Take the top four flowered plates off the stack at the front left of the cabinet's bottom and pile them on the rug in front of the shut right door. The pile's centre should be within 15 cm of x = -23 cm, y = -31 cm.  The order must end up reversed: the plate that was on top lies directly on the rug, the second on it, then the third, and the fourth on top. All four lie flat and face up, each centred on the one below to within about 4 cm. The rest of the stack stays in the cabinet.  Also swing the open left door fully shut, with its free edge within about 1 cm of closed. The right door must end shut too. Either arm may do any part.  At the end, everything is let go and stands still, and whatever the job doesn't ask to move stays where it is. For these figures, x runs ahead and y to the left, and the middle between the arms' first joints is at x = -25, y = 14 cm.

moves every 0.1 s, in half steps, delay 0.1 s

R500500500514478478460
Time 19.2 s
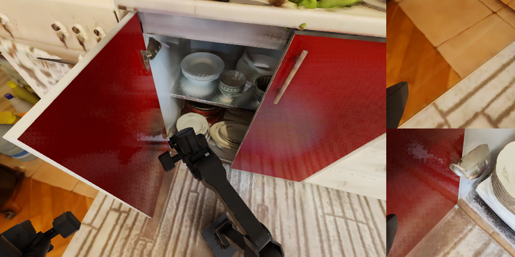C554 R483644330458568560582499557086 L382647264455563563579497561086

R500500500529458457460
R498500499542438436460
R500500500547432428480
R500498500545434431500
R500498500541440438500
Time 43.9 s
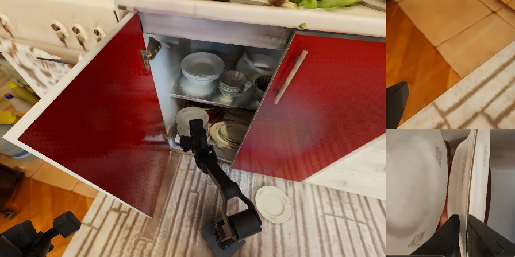C554 R500667369488537592491407537003 L382647264455563563579496561086

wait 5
R503498499
R504496497
R510494494496500498497
R516492490491500495497
R519490485489500494497
R525486479488500493497
R528484472486500493497
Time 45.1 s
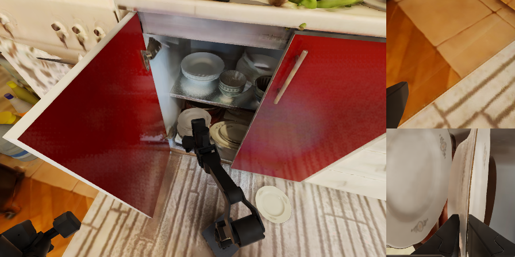C554 R503665367489543590488410542003 L382647264455563563579496561086

R531482467486500493497
R535482460483500493497
R535478451481498492497
R537480443481498492497
R538480436481498492497
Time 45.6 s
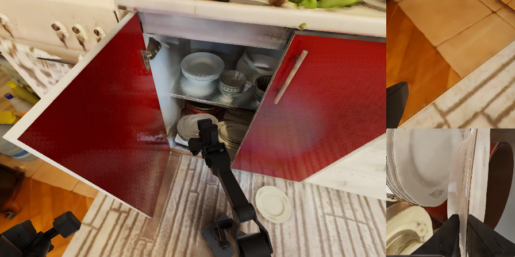C554 R511660357492556583483418554003 L382647264455563563579496561086

R535480428480498494497
R535482421478500495497
R534482414478500495498
R531482410479498498497
R527486406479498498497
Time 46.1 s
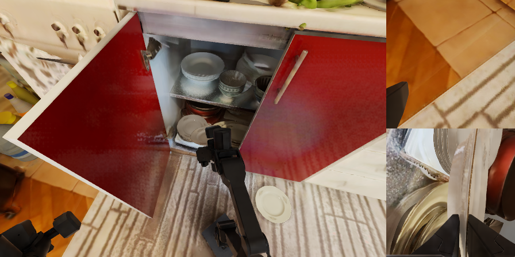C554 R520655338494570571479429568003 L382647264455563563579496561086

R522488406480498499497
R519490404480498499497
R515492406482500500497
R512494409484500501497
R510496417486498502497
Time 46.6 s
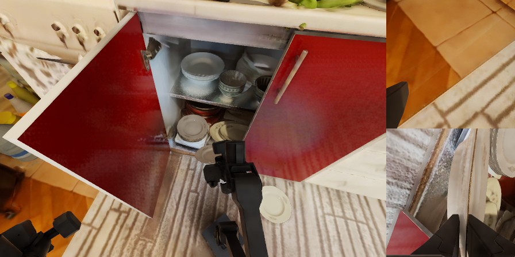C554 R525652314494581559478442578003 L382647264455563563579496561086

R505496426486498502497
R504498437488500501497
R501500446490500502497
R500500462493500501497
R500500478
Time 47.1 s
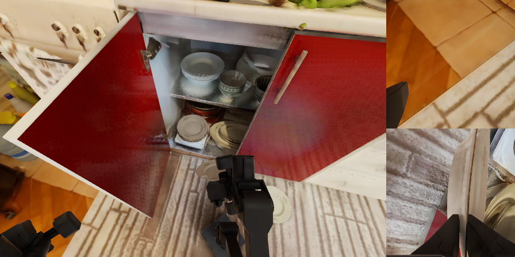C554 R526651298492586550478449583003 L382647264455563563579496561086

R500500491
hold
hold
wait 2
R505504503497504501498
R519512508496518503498
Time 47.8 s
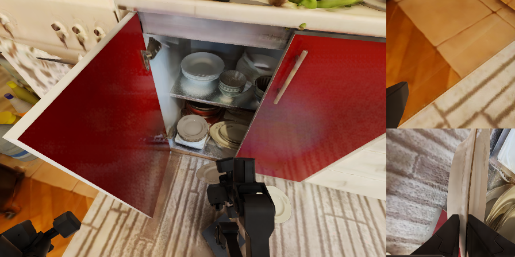C554 R526650296493587550478450584003 L382647264455563563579496561086

R536526512492538503497
R555540515489554503498
R572548513488570505498
R585556506487580507497
R592562496488590505498
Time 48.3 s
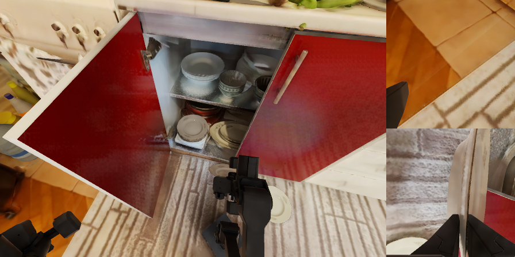C554 R538659299509590543516456589003 L382647264455563563579496561086

R596564485489594503498
R596566471492596503497
R594564459496596500497
R585560450496594498498
R572554445497586496497
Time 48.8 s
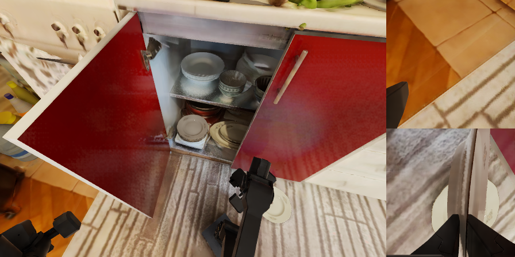C554 R562674294534592517577462551003 L382647264455563563579496561086

R558546445498574495497
R545540449498560495497
R532528460498546495497
R517518475499528497497
R506508489500510500497
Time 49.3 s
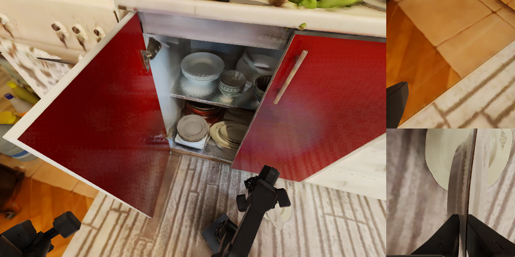C554 R574684283542591495591458505003 L382647264455563563579496561086

R501502498
R500500500
hold
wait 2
R507508504500492496498
R514518507500484491498
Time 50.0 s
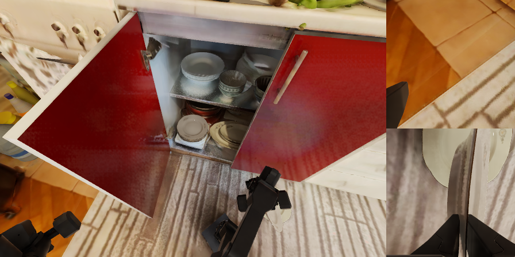C554 R574684282542591494591458503003 L382647264455563563579496561086

R517522511500480491498
R517522511500484491498
R517522511501486489497
R518524509501486489498
R516516508501488489498
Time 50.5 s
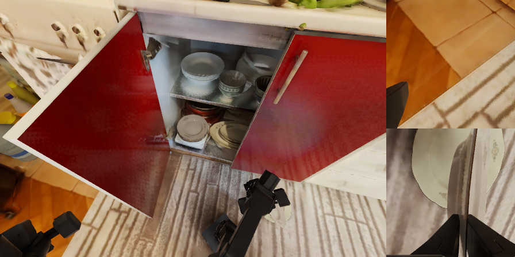C554 R578690285549587501586451515003 L382647264455563563579496561086

R516518508501490489498
R516520508503490490498
R519522508503492490498
R518522509504492488498
R512516507502492492498
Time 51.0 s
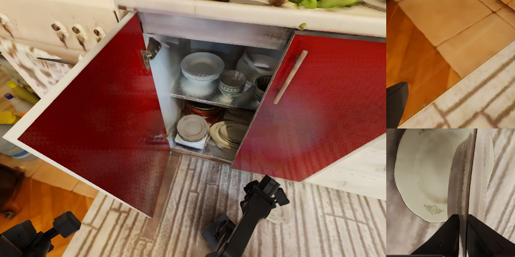C554 R582695286556582508580443521003 L382647264455563563579496561086

R513518505502494492498
R517520507503494490498
R517524507502494488498
R517522507504494488498
R519522508504496488498
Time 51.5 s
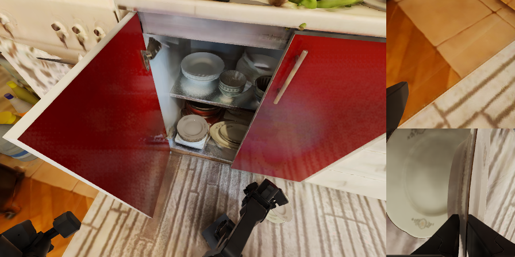C554 R586700288563577513573436524003 L382647264455563563579496561086

R511522506502498492498
R504524502
R495528497498500504514
R490530497499500506507
R494518499500500504505
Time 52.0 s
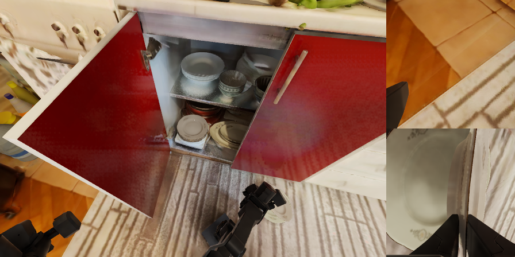C554 R587706288565575514571434525010 L382647264455563563579496561086

R494520499499500506500
R492524498498500508512
R494520499497500505508
R494522499497498505512
R496526498498500508507
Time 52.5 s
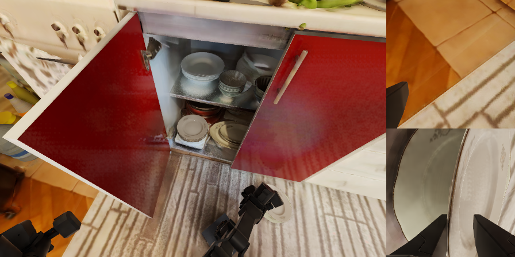C554 R586711288561578513574438526018 L382647264455563563579496561086

R496520498499500506505
R498520499499500506507
R497526501498500508507
R497518501499500506505
R498518499497500505506
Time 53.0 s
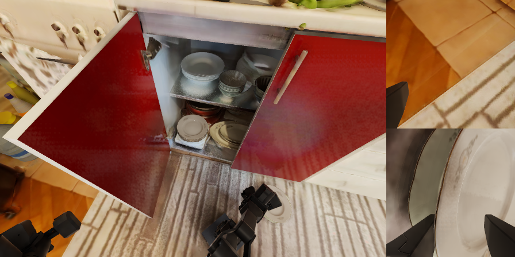C554 R585716288556582512578443526033 L382647264455563563579496561086

R500522500498500508506
R500516500499498506505
R492506498499500506500
R486500497496500507500
R483500493496500507500
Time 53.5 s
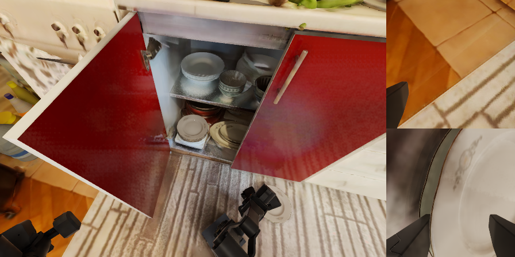C554 R584719288552585511580447527039 L382647264455563563579496561086

R484500496
R486502497
R487496495501500503500
R488488493
R490472497
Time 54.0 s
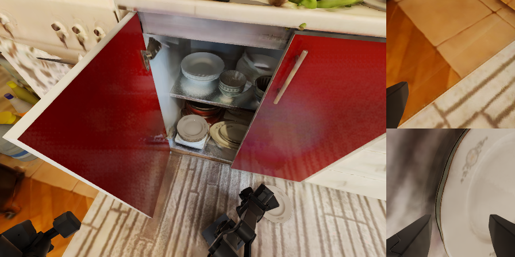C554 R581718286550586510582449528039 L382647264455563563579496561086

R496460500
R497474501
R500492500
hold
hold
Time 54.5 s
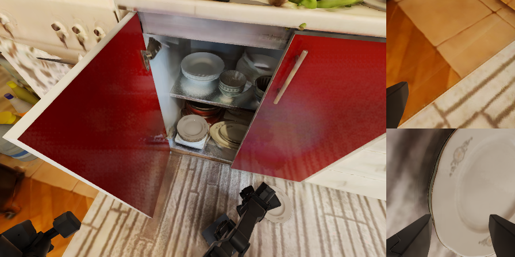C554 R581713286550586510582450527039 L382647264455563563579496561086

hold
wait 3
R489484517499488497491
R479466536500476496491
R470452550504468493500
R465450554504466493500
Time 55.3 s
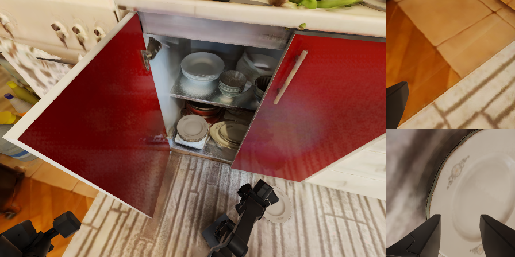C554 R578709291550585516578448536029 L382647264455563563579496561086

R460450556504464493500
R456450554505464491500
R452450549506464492500
R448452547505464494500
R445452545505464494500
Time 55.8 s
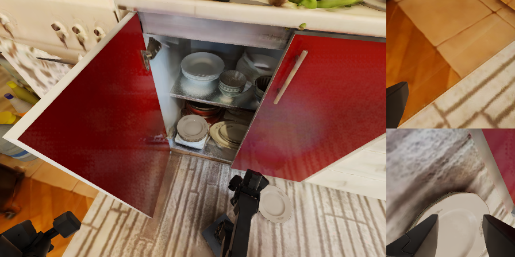C554 R567696304547581534560442555030 L382647264455563563579496561086

R441452544505462494500
R438452540507462495500
R436452536507464495500
R431452532509464496500
R431452529509464496500
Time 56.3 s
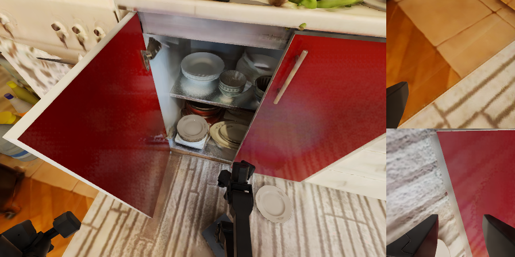C554 R552685313537577553536436568030 L382647264455563563579496561086

R444462520506472497500
R457472513505478498500
R479486505503490499500
R494494503
hold
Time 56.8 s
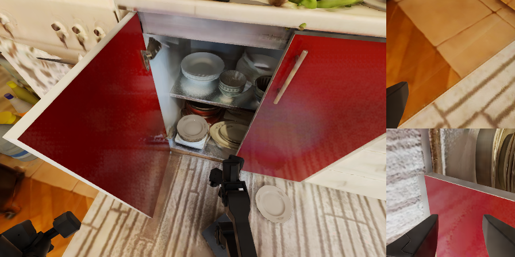C554 R542678317527573563522432570030 L382647264455563563579496561086

hold
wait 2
R498500504
R494498515503496499500
R486496531505490498500
R479496545510488498500
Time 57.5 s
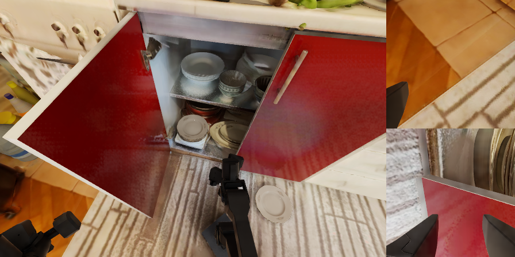C554 R541678319527572564521431569030 L382647264455563563579496561086

R468498558512484499500
R461498565514482498500
R453498572517480498500
R448500574517480498500
R441500573519478499500
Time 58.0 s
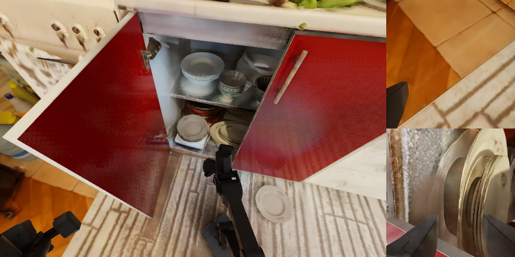C554 R532677335517564575510423563030 L382647264455563563579496561086

R437502569519478499500
R433502564520476497500
R432508557519478499500
R434508549519478499500
R437508539519480499500
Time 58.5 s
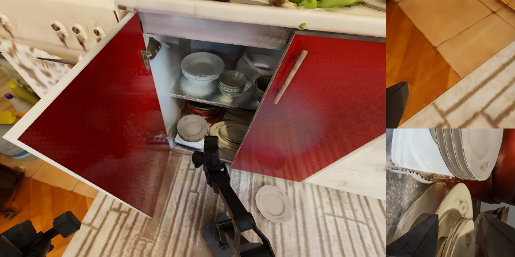C554 R516678351502550587498413550030 L382647264455563563579496561086

R440508532516482499500
R447508524513484500500
R458504519512488499500
R469504511509492500500
R479504505504494500500
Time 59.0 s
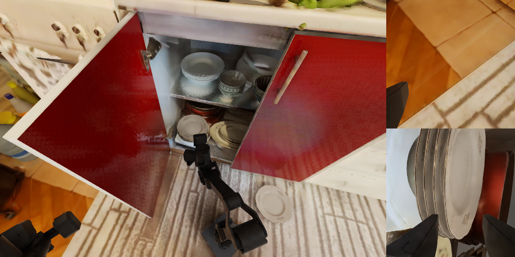C554 R504679358490538592492408538030 L382647264455563563579496561086

R491504500
R496502500
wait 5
R500504504
R501510512
R499512515502500501500
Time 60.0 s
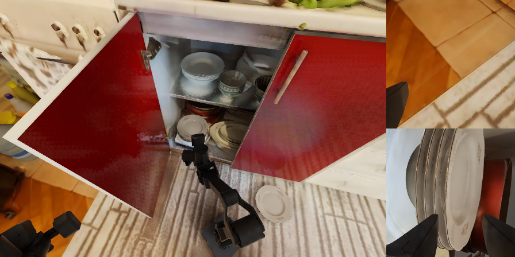C554 R502681359488537592491407537030 L382647264455563563579496561086

R497510514
R496504516
R496500516
R498502517
R497500519
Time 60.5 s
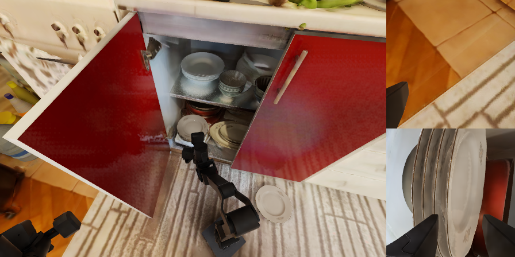C554 R501682363488537592492407536030 L382647264455563563579496561086

R498498517
R496496516
R493496517
R496498516
R499496515
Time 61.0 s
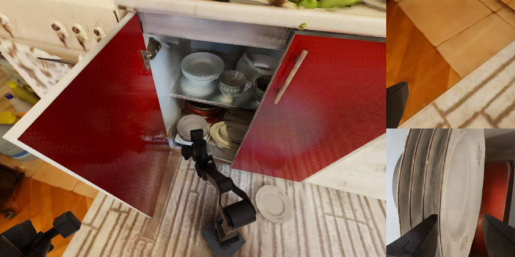C554 R500682367488537592492407536030 L382647264455563563579496561086

R499494515
R496496516
R496498516
R497496510500500500470
R499498502500500500470
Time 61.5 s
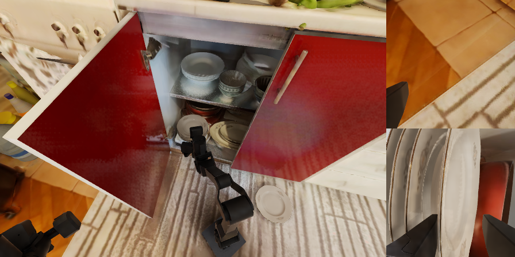C554 R500682370488537592492407536023 L382647264455563563579496561086

R498498499500500500485
hold
hold
R501496503
R500482500
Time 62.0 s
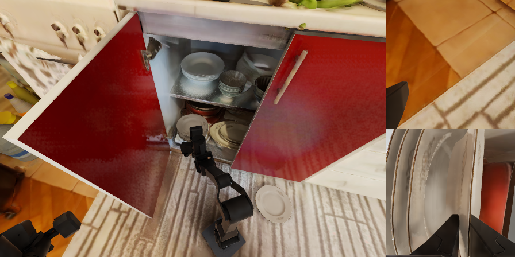C554 R500682370488538592491408537003 L382647264455563563579496561086

R501466498
R503450495
R501442494
R498452495
R499466497
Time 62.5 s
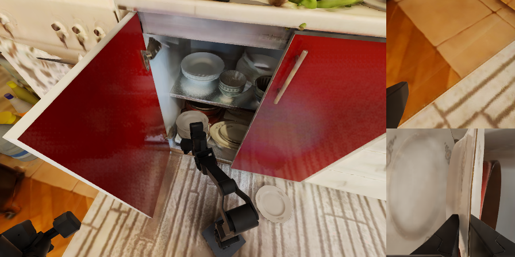C554 R500672370488538592492407537003 L382647264455563563579496561086

R501486498
R500494500
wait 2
R501498498
R504496497
R510494494497500496497
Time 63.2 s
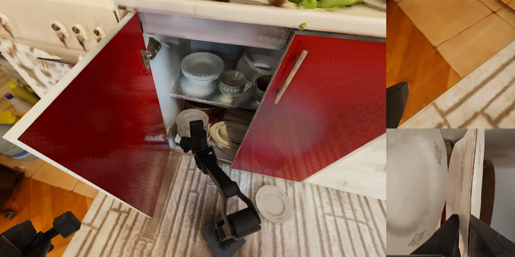C554 R500669369488538592492407537003 L382647264455563563579496561086

R515492490494500495497
R518488487489500494497
R521486482489500494497
R526484475488500493497
R529482470486498493497
